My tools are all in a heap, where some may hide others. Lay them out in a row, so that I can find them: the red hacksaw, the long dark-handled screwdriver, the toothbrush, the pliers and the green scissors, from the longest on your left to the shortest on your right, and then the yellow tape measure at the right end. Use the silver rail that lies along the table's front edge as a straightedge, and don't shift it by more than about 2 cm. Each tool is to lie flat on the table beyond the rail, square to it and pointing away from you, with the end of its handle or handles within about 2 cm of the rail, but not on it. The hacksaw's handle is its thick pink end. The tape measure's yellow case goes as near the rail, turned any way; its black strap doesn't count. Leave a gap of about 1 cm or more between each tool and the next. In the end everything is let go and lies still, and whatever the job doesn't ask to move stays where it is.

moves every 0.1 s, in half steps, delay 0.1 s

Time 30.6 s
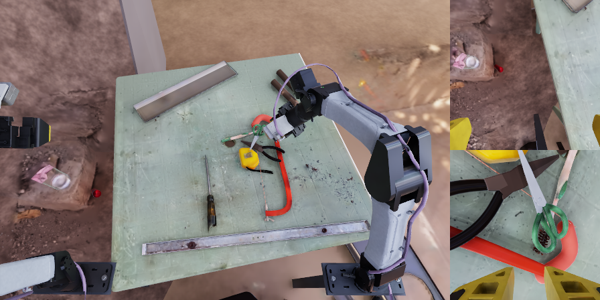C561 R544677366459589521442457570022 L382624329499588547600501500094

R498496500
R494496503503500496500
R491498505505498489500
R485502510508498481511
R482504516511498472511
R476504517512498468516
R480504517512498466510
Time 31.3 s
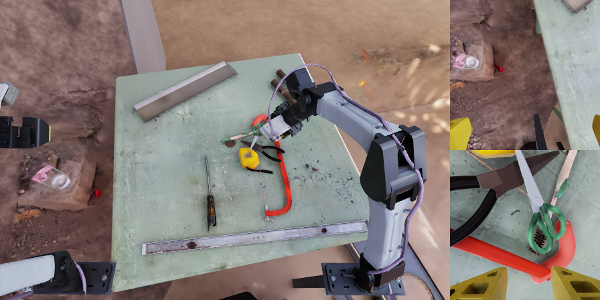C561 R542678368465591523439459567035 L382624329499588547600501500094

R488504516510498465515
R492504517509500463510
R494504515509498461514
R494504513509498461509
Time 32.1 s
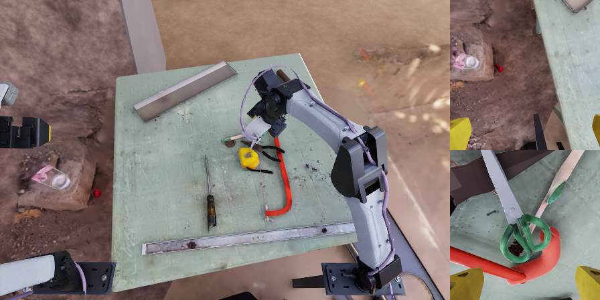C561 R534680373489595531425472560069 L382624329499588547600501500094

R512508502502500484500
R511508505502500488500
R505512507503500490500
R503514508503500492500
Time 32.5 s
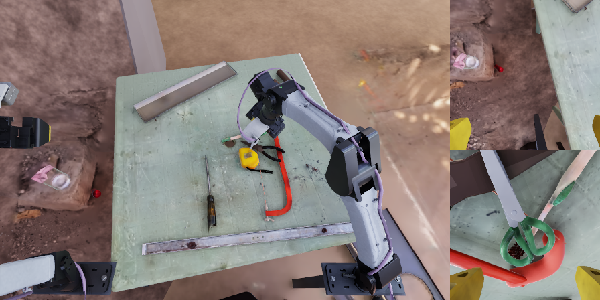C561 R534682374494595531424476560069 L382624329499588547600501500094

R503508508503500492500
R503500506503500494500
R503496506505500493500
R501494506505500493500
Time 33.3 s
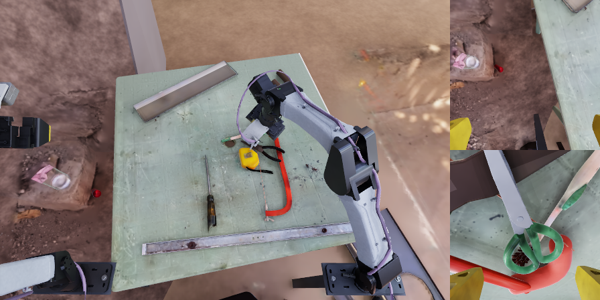C561 R535685374496595530423478560069 L382624329499588547600501500094

R500494504503500496500
R502494504503500494500
R502494504503500494500
R502494504503500494500
R502494504503500494500
R502494504503500494500
R500496502
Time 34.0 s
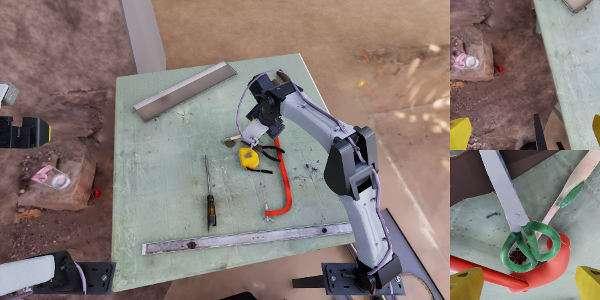C561 R535684375496595531423477560069 L382624329499588547600501500094

hold
hold
hold
hold
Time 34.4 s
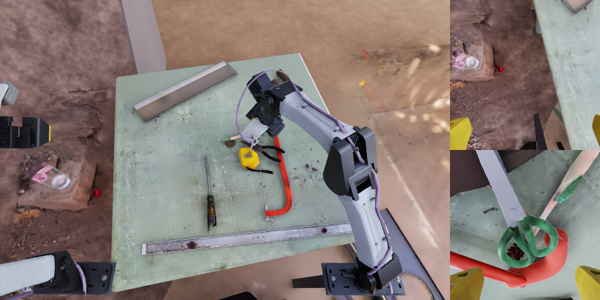C561 R535684375497595532423477560069 L382624329499588547600501500094

hold
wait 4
R498510502
R497520504
R499522504
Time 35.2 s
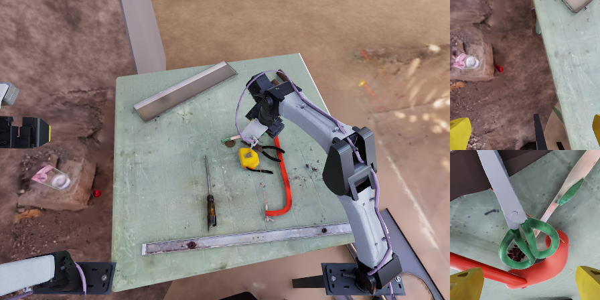C561 R535684375498595532423478560069 L382624329499588547600501500094

R499524504
R497522506
R497524506
R499522504
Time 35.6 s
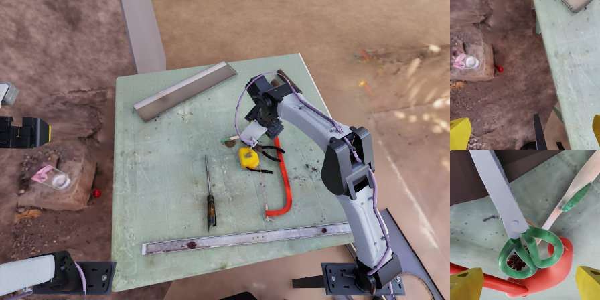C561 R534687375498595531423479560069 L382624329499588547600501500094

R500524504
R500524504
R500526504
R502524502
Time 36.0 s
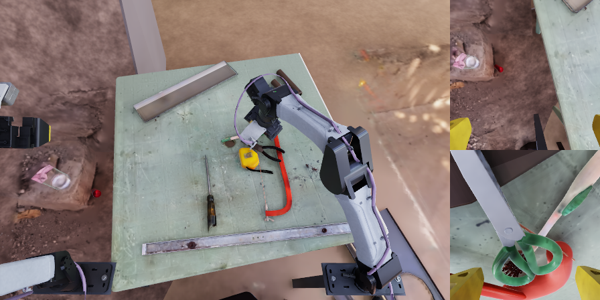C561 R534688376498595532423478560069 L382624329499588547600501500094

R504520500
R504514500
R504512500
R504512500
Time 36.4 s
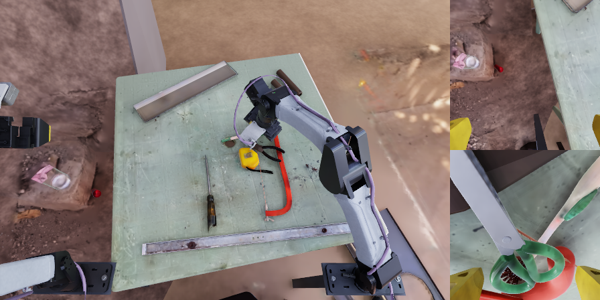C561 R534690376498595532423478560069 L382624329499588547600501500094

R504512500
R504512500
R504510500
R504508500
R502504500
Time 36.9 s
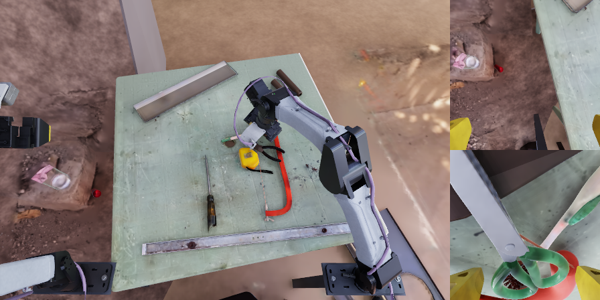C561 R534691376498595532423479560069 L382624329499588547600501500094

hold
hold
hold
hold
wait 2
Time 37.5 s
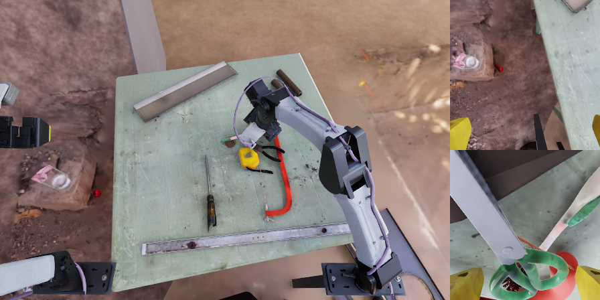C561 R534691376498595532423478559069 L382624329499588547600501500094

hold
hold
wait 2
R502498498500500500460
R502498500500500500460
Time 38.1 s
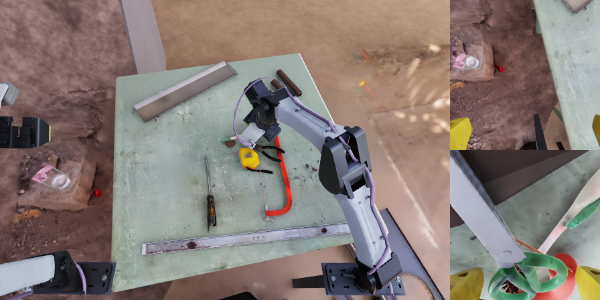C561 R533691377497594533423477559061 L382624329499588547600501500094

R503498496498500498460
R505498495498500498460
R505498495498500498460
R505488495
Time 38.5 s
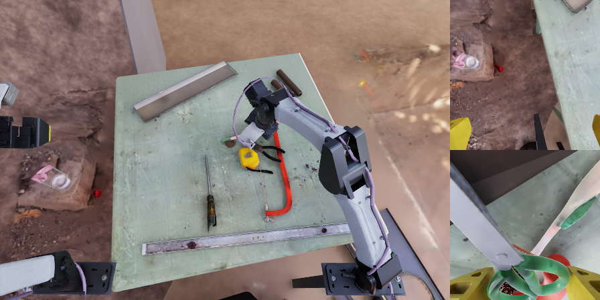C561 R533691377497594533423476559052 L382624329499588547600501500094

R505478495
R505458495
R505440495
R502426502
R500422504
R500444504
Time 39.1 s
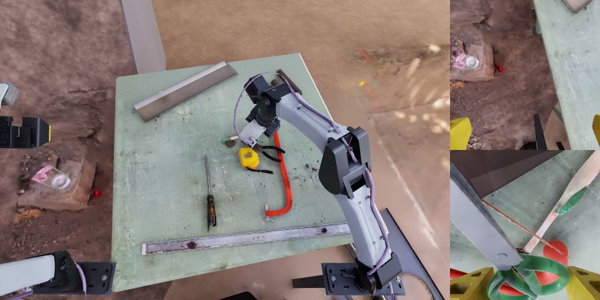C561 R533685376498595531422478559052 L382624329499588547600501500094

R502468500
R504484500
R500484504
R499484506
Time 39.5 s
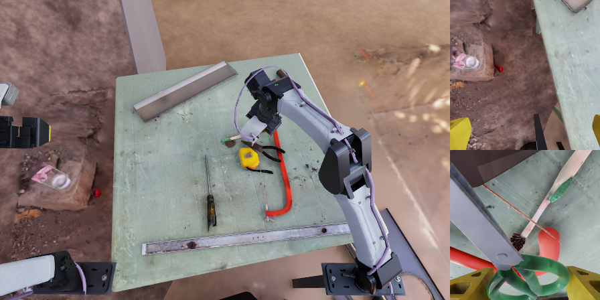C561 R534682375498595531422479559052 L382624329499588547600501500094

R497482508
R497482510
R497484510
R497482510
R497482510
R497482510
R497482510
R497482510
R497482510
R497482510
R497484510
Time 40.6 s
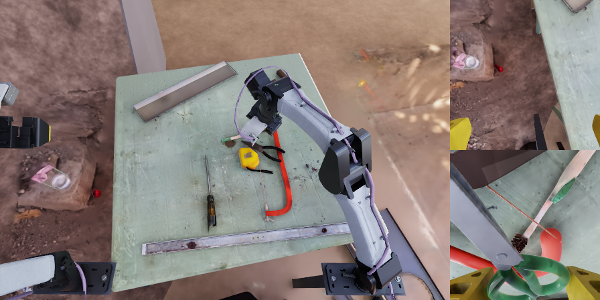C561 R534681375498595530422480559052 L382624329499588547600501500094

R497488508
R500494504
R500496504
R500496504
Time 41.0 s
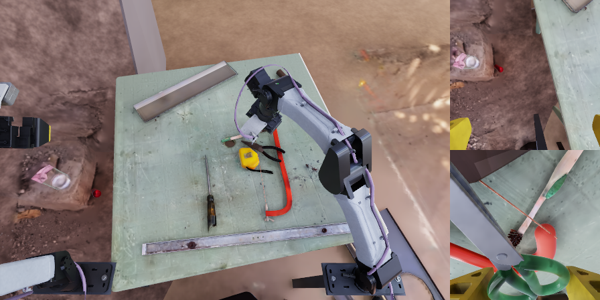C561 R533680376498595532422478559052 L382624329499588547600501500094

R500496504
R500496504
hold
hold
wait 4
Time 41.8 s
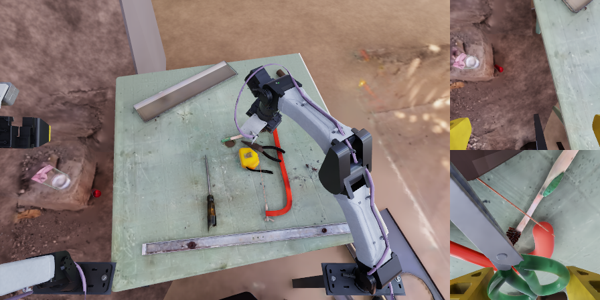C561 R533679376497595532422478559052 L382624329499588547600501500094

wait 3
R501504494500506498490
R504504487500512498490
R511504474498524498490
R515504462498534496490
R518492453500544498490
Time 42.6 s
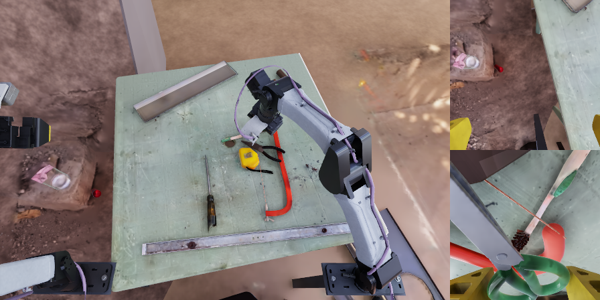C561 R535683374502596530426481564052 L382624329499588547600501500094

R514470452506552499490
R510454450510556501490
R510450450512560500490
R517460443508562499490
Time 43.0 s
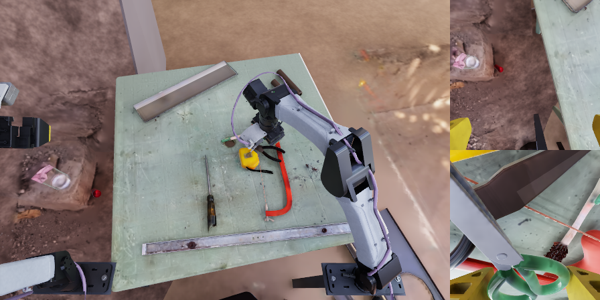C561 R538685367512596526441485580052 L382624329499588547600501500094

R523468439504562498490
R526472436502562498490
R526472436502562498490
R526470434502562498490
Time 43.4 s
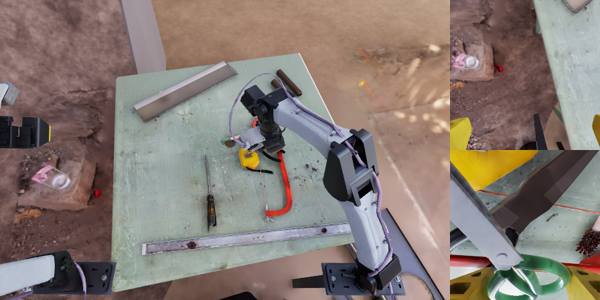C561 R541685359521595521466487593052 L382624329499588547600501500094

R524468433502562498490
R524468431502562498490
R524470431502562498490
R523472429500562498490
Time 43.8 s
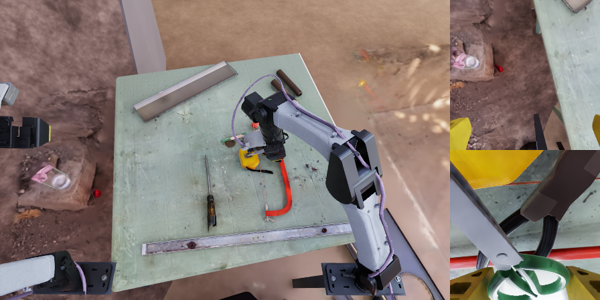C561 R544685351528595513493489599052 L382624329499588547600501500094

R523472429500562500490
R521474427498562500490
R519474425498562502490
R517474425496562502490
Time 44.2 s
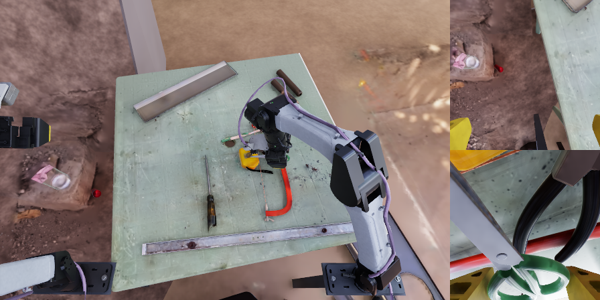C561 R547685342533594503521489597052 L382624329499588547600501500094

R519474425496564502490
R519476425496564502490
R521476425496564502490
R519476425497562504490
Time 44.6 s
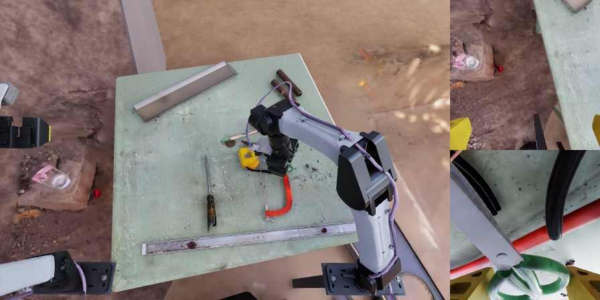C561 R549685333532594492547491588052 L382624329499588547600501500094

R521476429497564504490
R520478431497564504490
R518480433497564504490
R516484434497564506490
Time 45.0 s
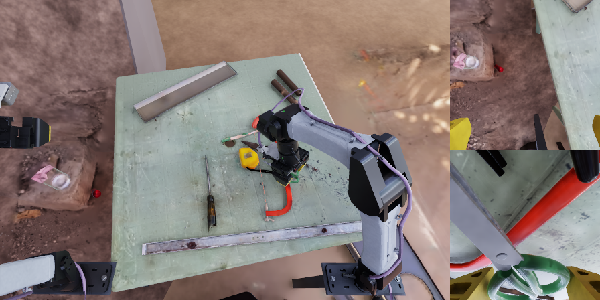C561 R552684324529594480570493571052 L382624329499588547600501500094

R514484436499564506490
R512484438499564508490
R511486440501564508490
R511488440501564510490
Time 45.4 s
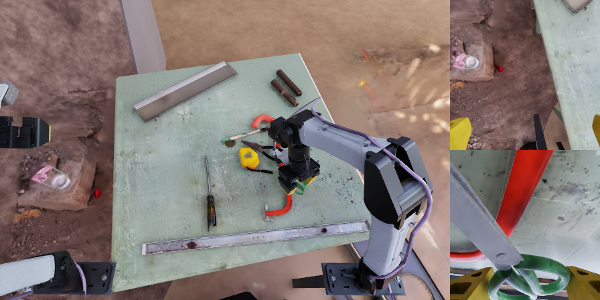C561 R556684315521593470588495548052 L382624329499588547600501500094

R511490440501562510490
R509490442501562510490
R507490443501562510490
R505492447501560510490
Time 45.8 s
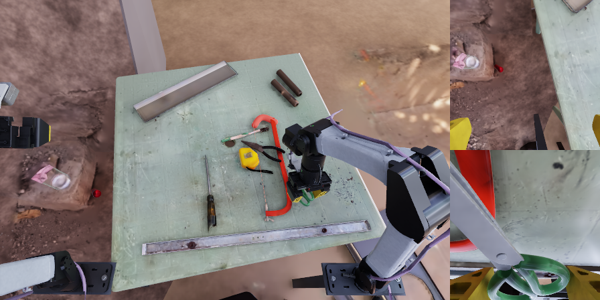C561 R559684307510593465598498521052 L382624329499588547600501500094

R504494451501556508490
R499510462501546508490
R497524472501534506490
R496528480501524506490
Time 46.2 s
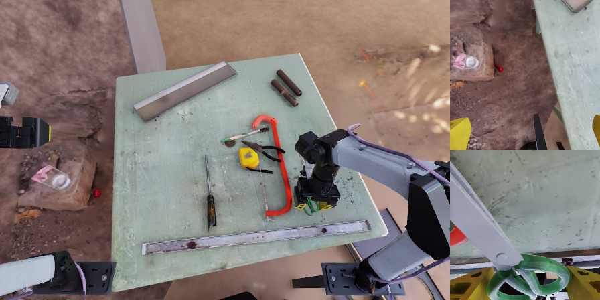C561 R561685300499593464600500497052 L382624329499588547600501500094

R493526491503516506490
R493522495503512506490
R493520495503508506490
R497520492500506504490
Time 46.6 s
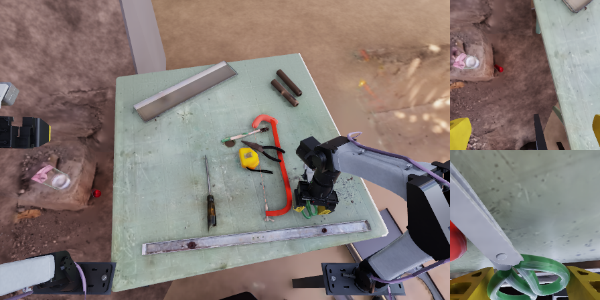C561 R561689300495594465600501490052 L382624329499588547600501500094

R499520490
R499522488
R498522486
R500518486
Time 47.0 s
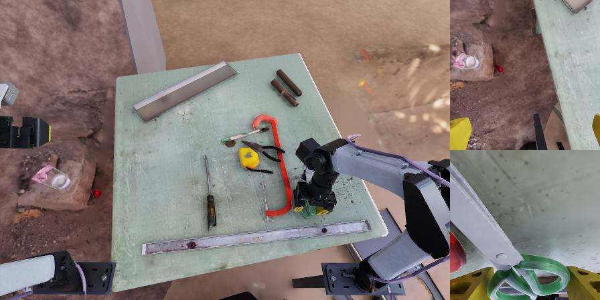C561 R560692300495594466599502490052 L382624329499588547600501500094

R498510486
R500506486
R500504486
R500504484
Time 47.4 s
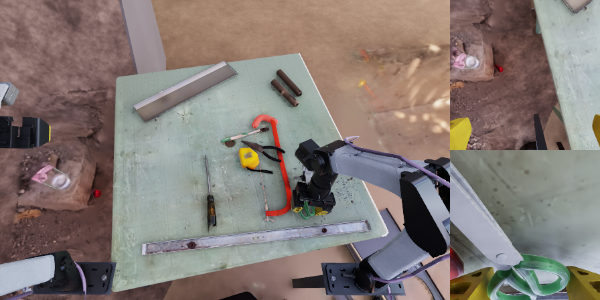C561 R560693300494594467599502490052 L382624329499588547600501500094

R500504484496504500490
R500502484496504500490
R502502484496504500490
R502502484496504500490
R502502482494504501490
R502502484496504500490
R502502484
R502502484
R502502482494504501490
R502502482494504501490
R500502486
R500500488
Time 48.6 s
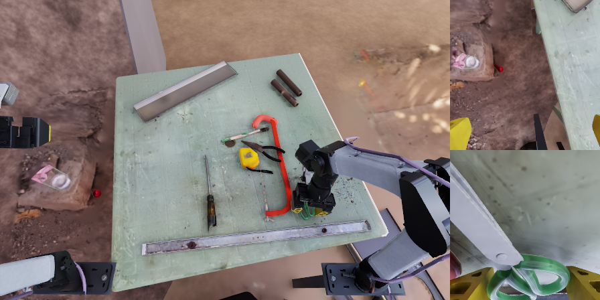C561 R560693300494594466599502489052 L382624329499588547600501500094

R500500488
R500500488
R500500488
R500500488
R501500490
R500498496
hold
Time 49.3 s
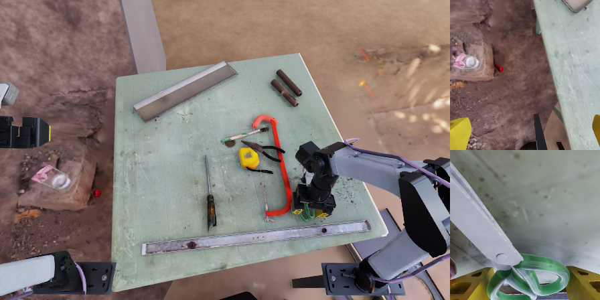C561 R560694299494593465599502488052 L382624329499588547600501500094

hold
hold
R500498500502500500517
R500498500502500500517
R500498500502500500516
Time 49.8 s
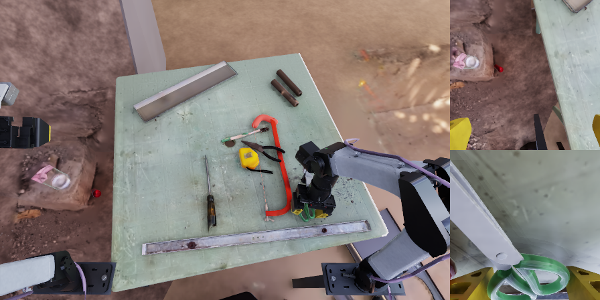C561 R560694299493593464599502487060 L382624329499588547600501500094

hold
hold
hold
R500482500
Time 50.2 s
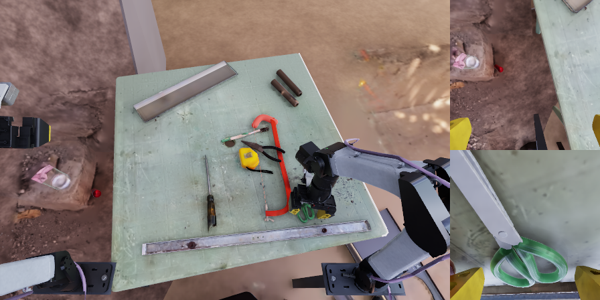C561 R560694298494593464599502487068 L382624329499588547600501500094

R500464502
R500432504502498502500
R499406506502498500500
R479410525514494502500
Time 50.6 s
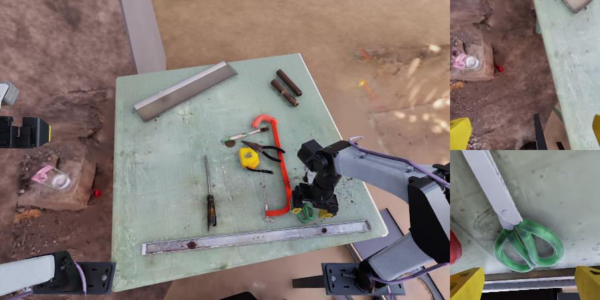C561 R560689299493594466599503487068 L382624329499588547600501500094

R462426535524490501500
R465454529522490499500
R456472538528490497505
R450480553536490498505
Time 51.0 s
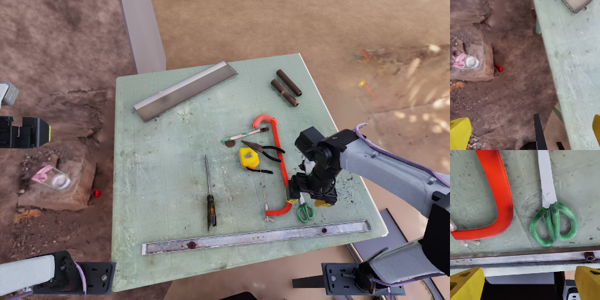C561 R554678303491597476599507492069 L382624329499588547600501500094

R453484556536492498500
R442482570542492501500
R439482580546492500500
R444484571542494501500
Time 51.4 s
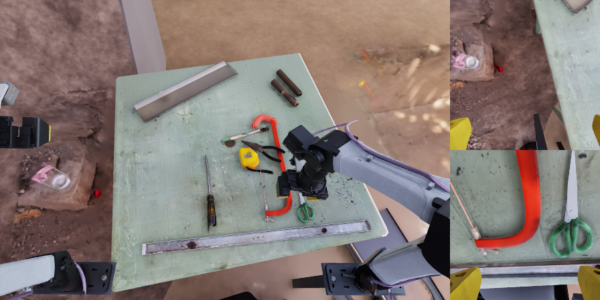C561 R548676307493599489600507498073 L382624329499588547600501500094

R439486578544492500505
R436490583546492498505
R443492574542494497500
R434488581546492498500
